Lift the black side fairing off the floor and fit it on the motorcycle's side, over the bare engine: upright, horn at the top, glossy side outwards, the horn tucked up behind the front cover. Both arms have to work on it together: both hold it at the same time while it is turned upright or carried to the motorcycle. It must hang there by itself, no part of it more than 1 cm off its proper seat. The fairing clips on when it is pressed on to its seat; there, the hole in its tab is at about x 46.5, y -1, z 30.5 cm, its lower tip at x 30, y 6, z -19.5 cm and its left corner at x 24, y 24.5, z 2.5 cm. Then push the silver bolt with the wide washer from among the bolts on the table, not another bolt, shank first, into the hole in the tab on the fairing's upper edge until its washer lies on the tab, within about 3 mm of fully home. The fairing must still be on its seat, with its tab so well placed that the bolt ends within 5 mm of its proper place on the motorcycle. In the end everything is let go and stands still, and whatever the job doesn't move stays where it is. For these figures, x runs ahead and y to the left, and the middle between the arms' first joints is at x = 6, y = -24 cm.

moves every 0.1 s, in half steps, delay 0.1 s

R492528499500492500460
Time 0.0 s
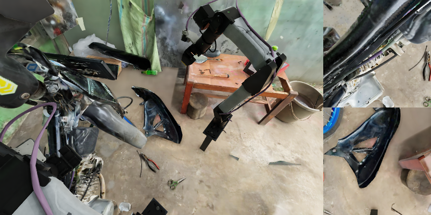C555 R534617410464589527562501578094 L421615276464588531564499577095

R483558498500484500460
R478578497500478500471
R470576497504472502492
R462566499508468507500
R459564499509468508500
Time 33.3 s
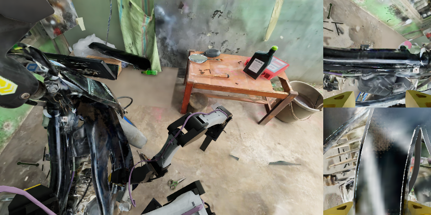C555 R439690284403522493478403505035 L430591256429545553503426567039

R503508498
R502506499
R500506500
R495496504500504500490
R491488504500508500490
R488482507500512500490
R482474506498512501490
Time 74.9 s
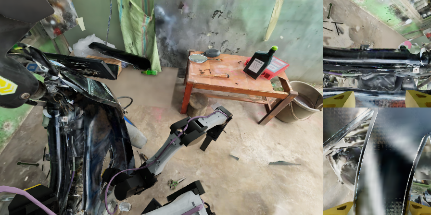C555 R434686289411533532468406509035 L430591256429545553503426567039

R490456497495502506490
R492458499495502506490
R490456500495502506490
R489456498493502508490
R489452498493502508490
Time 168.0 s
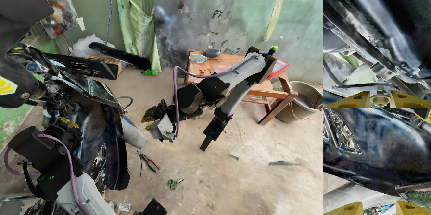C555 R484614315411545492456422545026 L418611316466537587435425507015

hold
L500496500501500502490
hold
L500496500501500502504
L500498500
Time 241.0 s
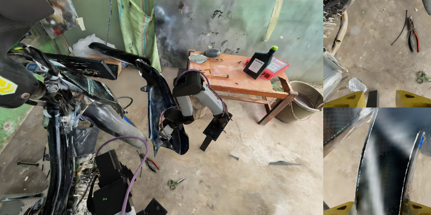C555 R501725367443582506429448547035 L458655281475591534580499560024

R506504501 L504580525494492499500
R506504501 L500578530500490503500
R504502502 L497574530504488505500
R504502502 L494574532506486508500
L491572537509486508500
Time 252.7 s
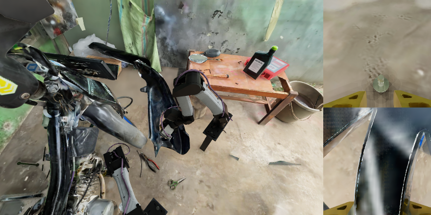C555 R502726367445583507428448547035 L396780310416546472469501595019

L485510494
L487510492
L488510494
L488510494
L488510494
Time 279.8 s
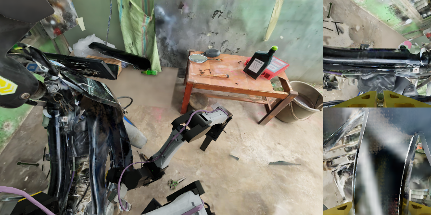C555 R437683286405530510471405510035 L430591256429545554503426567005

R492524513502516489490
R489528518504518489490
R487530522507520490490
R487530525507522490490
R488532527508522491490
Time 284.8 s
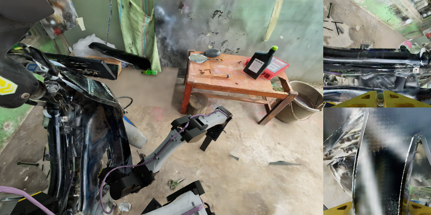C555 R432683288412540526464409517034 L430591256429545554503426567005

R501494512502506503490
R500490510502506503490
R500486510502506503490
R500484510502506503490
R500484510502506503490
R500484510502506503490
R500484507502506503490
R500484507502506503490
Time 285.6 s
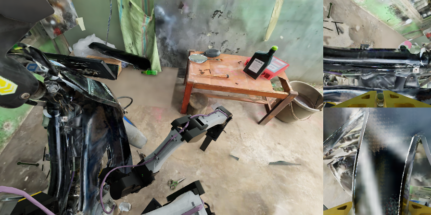C555 R432683288412540527463409517034 L430591256429545554503426567005

R499484508502506503490
R500484510502506503490
R499484508502506503490
R499484506502504503490
R499484506502504503490
R499486506
R499486506
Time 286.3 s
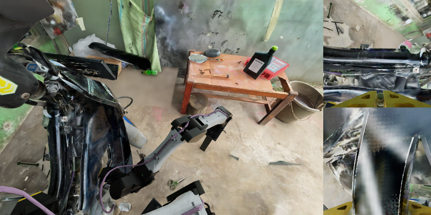C555 R432683288413540528464408518034 L430591256429545554503426567005

R499486506
R498486504
R500488503
R500494503
R500500503501502504490
R501504504
R501508504
R502512503
R502512503
R501512504
R501512504
R502510503
R502512503
R502512503
R501510504
R501510502
R502506499496500505490
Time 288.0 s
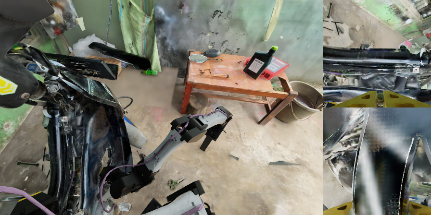C555 R432684290413539529464408516034 L430591256429545554503426567005

R500504497495500506490
R499504496494500505490
R501500494492502503490
R499504496491500502490
R500520487490494493490
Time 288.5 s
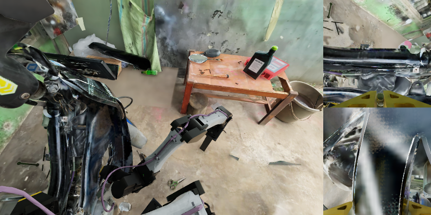C555 R432682291412533533470406514034 L430591256429545554503426567005

R498522487490492493490
R498520487490492493490
R498526487490490493490
R499532486490490493490
R499536483492490493490
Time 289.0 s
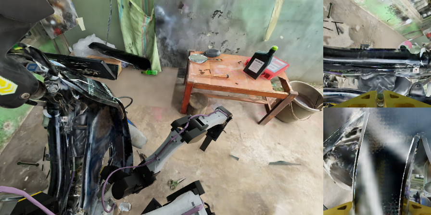C555 R433682290412534533469406515034 L430591256429545554503426567005

R499540488494490492490
R498542491495490494490
R498542491495490494490
R498542491495490494490
R498542491495492494490
R498542491497492492490
R500540493497492492490
R500540493497492492490
R500540493497492492490
R500540493497492492490
R500538493498492494490
R499538496498494494490
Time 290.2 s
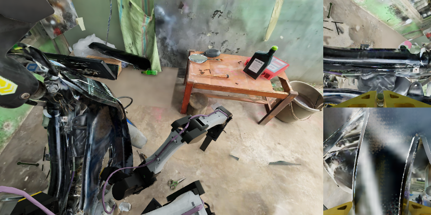C555 R433682289411535530469406516034 L430591256429545554503426567005

R500534497499494496490
R502524509505500496490
R505518514509502496490
R504518512509504496490
R504516512509504496490
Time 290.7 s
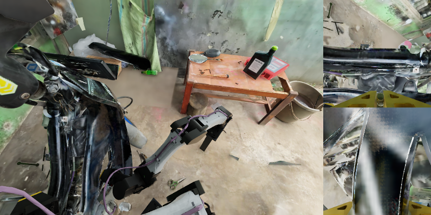C555 R432685287410537525468407520034 L430591256429545554503426567005

R504514512509502496490
R503508508508502497490
R504500505506502498490
R502494503
R502494503
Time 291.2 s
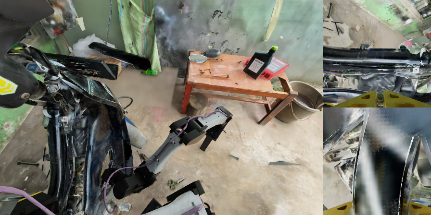C555 R433687288411537526467408519034 L430591256429545554503426567005

R504490502
R505484504507502500490
R505482504507502500490
R506480505506502501490
R504474505507502500490
R504466505507502500490
R502458503
R501452502
R501448502
R501444502
R501444502
R501444502
R500444500
R501444502
R499446498
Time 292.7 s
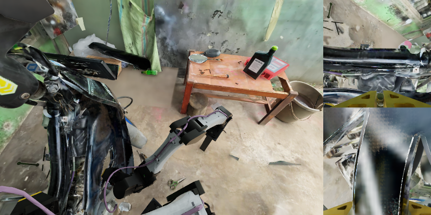C555 R433688289412539528465408517034 L430591256429545554503426567005

R496450495
R494458495498502507490
R494470492495502506490
R495482494496500505490
R496484495
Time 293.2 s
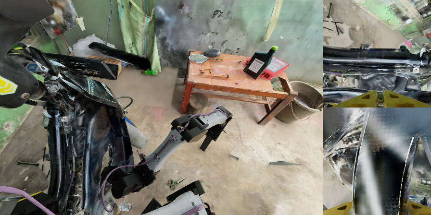C555 R433684290413539529464408515034 L430591256429545554503426567005

R494484495
R495484494
R495488494495498504490
R497496492494498502490
R499508496
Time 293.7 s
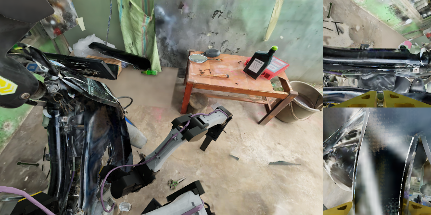C555 R433680290412537530466407515034 L430591256429545554503426567005

R501512494
R499512496
R497510492
R493506490
R490506487
R488506487
R486512488494500499490
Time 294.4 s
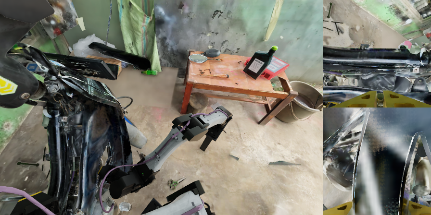C555 R432678289412537530466407515034 L430591256429545554503426567005

R483522491
R484534505497506500490
R482546516499510498490
R486550521499510498490
R490552523500510497490
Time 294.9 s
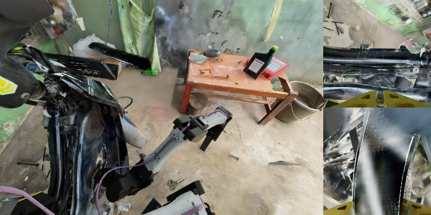C555 R430674284410536526468407516034 L430591256429545554503426567005

R495552526502510496490
R495552526502510496490
R495554526502510496490
R495554526502510496490
R497550525502510496490
R499544518499508496490
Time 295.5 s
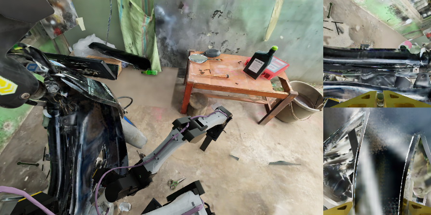C555 R429675286411535529469406516034 L430591256429545554503426567005

R500540507496502495490
R500536500495498494490
R501532494495496494490
R500532493494494492490
R501530494495494494490
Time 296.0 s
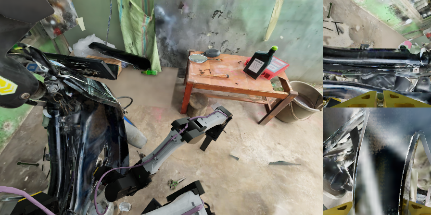C555 R429676288412533533471406516034 L430591256429545554503426567005

R502528496495496494490
R504510502
R504492499
R505494496506496498490
R505494496506496498490
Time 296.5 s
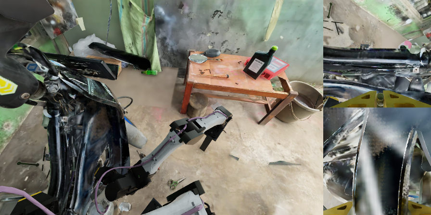C555 R428681288412536532469407520035 L430591256429545554503426567005

R505494496506496498490
R505492496
R505492496
R505492496
R503492498
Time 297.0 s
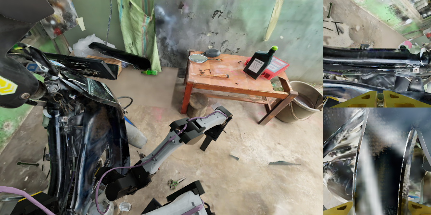C555 R428681288412536531469407519035 L430591256429545554503426567005

R503492498
R503492498
R502492499
R502492499
R497490502498498501490
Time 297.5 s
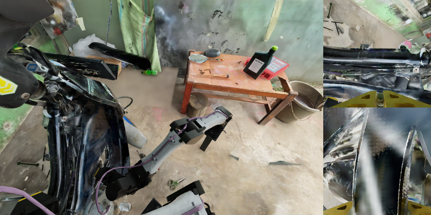C555 R429681288412537530467407518035 L430591256429545554503426567005

R492488503498496504490
R492486503498496504490
R490486503496498505490
R483486508495500506490
R479484509495502506490
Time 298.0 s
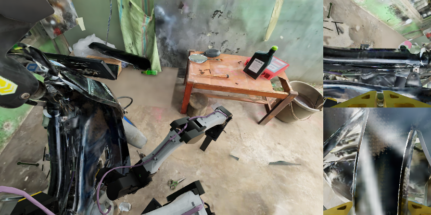C555 R429682287412538528465408516035 L430591256429545554503426567005

R474486509493502508490
R470486510493502508490
R470488510493502508490
R474492509495502506490
R482500506
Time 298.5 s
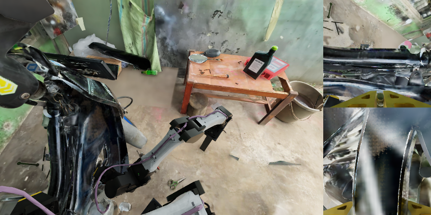C555 R427680288411538527466408518035 L430591256429545554503426567005

R484500505
R484500505
R484500505
R485500504
R488500504
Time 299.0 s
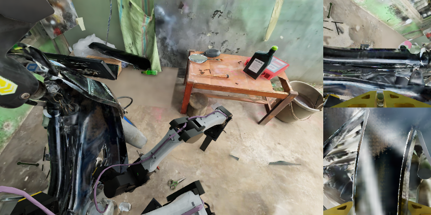C555 R427680288411537527467408518035 L430591256429545554503426567005

R491500502
R493498500
R494498499
R494498499
R493498500
R487500502498498504490
R482502503498496504490
R478504504498496504490
R476504505498494504490
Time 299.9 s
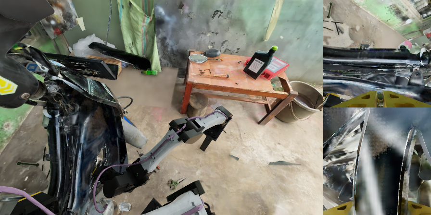C555 R426680289411537528467407518035 L430591256429545554503426567005

R475504507496494505490
R476506505496494505490
R478504504495494504490
R478504504496494505490
R478504504496494505490
R480504503495494504490
R480504503495494504490
R480504503496494505490
R480504503496494505490
R480504503495494504490
R480504503495494504490
R480504503495494504490
R480504503495494504490
R480504503495494504490
R480504503495494504490
R480504503495494504490
R480504503495494504490
R480504503495494504490
R480504503495494504490
R480504503495494504490
R480504503495494504490
R480504503495494504490
R480504503495494504490
R500500500500500500490
hold
R501500502
R503502500
R504502499
R507502500
R507502500
R510502500
R513502500
R514502499
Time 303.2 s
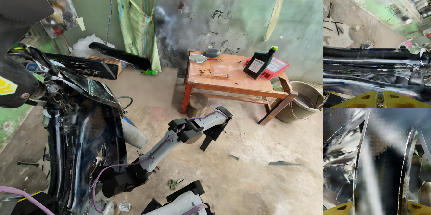C555 R425680289411536529468407517035 L430591256429545554503426567005

R513502500
R513502500
R513502500
R513502500
R513502500
R513502500
R513502500
R513502500
R513502500
R514502499499500498514
R514502499499500498511
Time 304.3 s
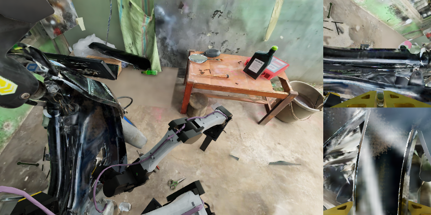C555 R425680289411535529468407517035 L430591256429545554503426567005

R517500499498500497510
R516492498
R520492497
R524490495
R528490494
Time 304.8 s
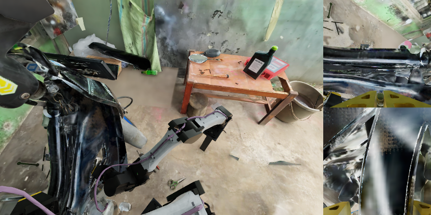C555 R426681290411536528468407516045 L430591256429545554503426567005

R531492491
R533494490
R533498490
R531500491
R528500491
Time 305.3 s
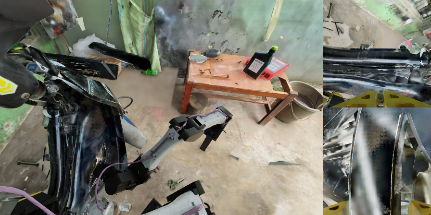C555 R427679290411536528468407517045 L430591256429545554503426567005

R527500489
R527500489
R527500489
R527500489
R523500490
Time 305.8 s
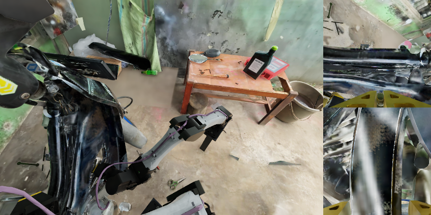C555 R428679291411536528468407518045 L430591256429545554503426567005

R517504492
R510508497
R505512504
R502512506
R501510504
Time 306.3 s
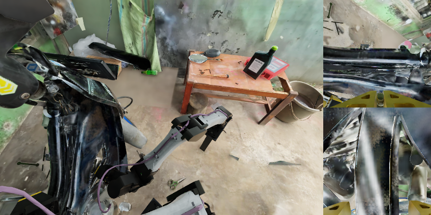C555 R430678289411536529468407518045 L430591256429545554503426567005

R500506503
R498504501
R498502501
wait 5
R513496498
R530492493
R549482485
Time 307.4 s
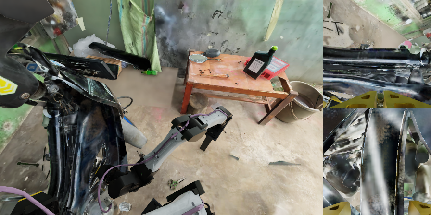C555 R432680290412538530465408517045 L430591256429545554503426567005

R562464473
R576458477488500504500
R584464494482504503500
R581476514478506501500
R576486527474506499500
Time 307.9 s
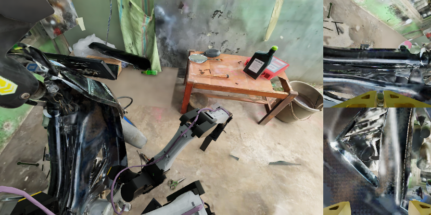C555 R446677289413541528463409517045 L430591256429545554503426567005

R575494533473506498500
R571496527470504497500
R571494517465498497500
R574496514458492494500
R564498509461490495500
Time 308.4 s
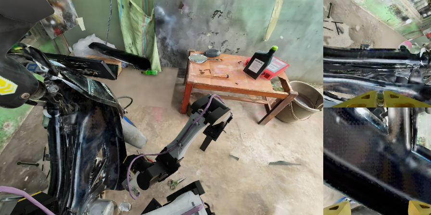C555 R461677299417548527460413529045 L430591256429545554503426567005

R563498507455490494500
R562498508452488494500
R553502510460490493500
R551502517456490491500 L501514514493510508496
R547502522453490491500 L501526527485520514496
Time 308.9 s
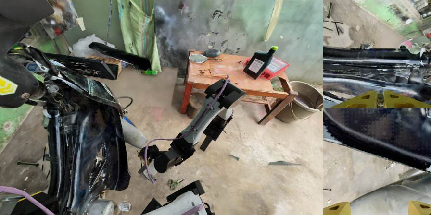C555 R476676304419557513453424544045 L430591257429545554503426567005

R537506522461490492500 L498526524485518514496
R535506526464504489500 L497524525480518520496
R536510528468516487500 L493526528477520525496
R533512523475516487500 L494522522480516520496
R540524540479522483490 L493520520480516523496
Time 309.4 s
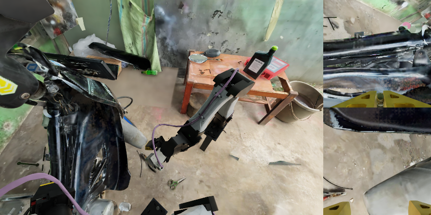C555 R484676312422563503451436559045 L433598264436546562519432571005

R546536550479526479490 L493522523479518526496
R544538547484522479494 L497522522481516522496
R544540555483524478500 L501522524480516523496
R546542553480526477500 L502520526478518527496
R541540547483522481500 L503520523481516522496
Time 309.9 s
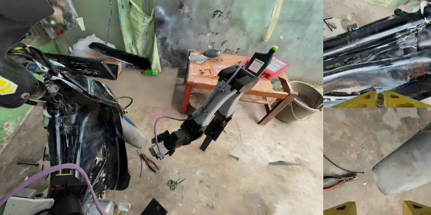C555 R491680321429570508456447572036 L435604270440546566536442573005

R543546550483524478500 L504524522480516523496
R544550552480526477500 L507524522481516525496
R541544544483522481500 L509522521483516523496
R544548547481526479500 L514522525487518522496
R544552547480526477500 L516522531490524523496
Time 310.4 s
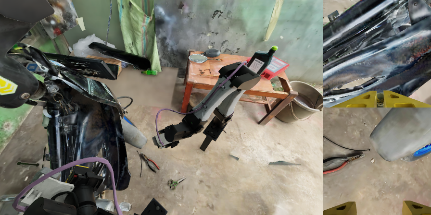C555 R498686333438578513464458583036 L439610276446547570553454571005

R535546539483522481500 L513518528492520519496
R540552545480526477500 L520518533495524519496
R540554545479528476500 L529518541494528522496
R534548532481520479500 L523514533496522518496
R537554535482522476500 L527516535497522520496
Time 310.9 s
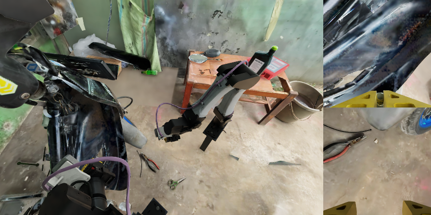C555 R503693343449584516477469592036 L447616284458547578570462560005

R540562533481524475500 L527516539497522522496
R538558527483520475500 L525514536497520520496
R539560528483524475500 L526516538496520518496
R537558525481526475500 L523516540497518520496
R532552519483522478500 L522516536499518518496
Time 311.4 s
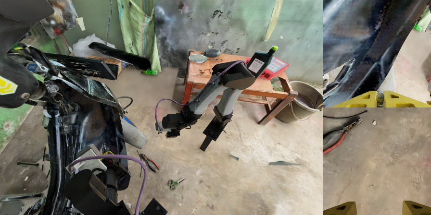C555 R506699350459590515490479597036 L455621292470547583583470547005

R533554523481526479500 L525520539499520518496
R530552520481528482500 L527522542500520520496
R527548515483524485500 L525516539501518517496
R525550519482530486500 L527526539498520517496
R522550516482532489500 L525530543498520517496
